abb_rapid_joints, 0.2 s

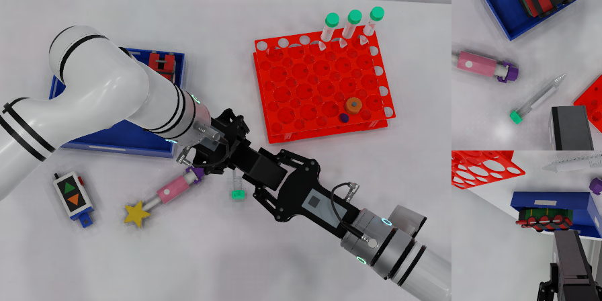R joints 56 86 -30 92 104 76 -40, 350 -14 207, 57 80 -15, -81 53 -24, 31. L joints -65 -95 -61 -63 -80 76 80, 385 18 159, 1 -40 -92, 81 -53 24, 31. Camera 172 31 932, 27 0 -96, 0 -100 0
T_ROB_R: MoveAbsJ [56.5,86.3,-29.8,92.1,104.2,75.7,-39.6], vmax, fine, tool0;
T_ROB_R: g_MoveTo 31.1;
T_ROB_L: MoveAbsJ [-65.5,-95.1,-61.4,-63.2,-80.3,75.7,80.4], vmax, fine, tool0;
T_ROB_L: g_MoveTo 30.8;

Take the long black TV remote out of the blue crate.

T_ROB_R: MoveAbsJ [56.5,86.3,-29.8,92.2,104.3,75.7,-39.8], vmax, fine, tool0;
T_ROB_R: g_MoveTo 0.0;
T_ROB_L: g_MoveTo 0.0;
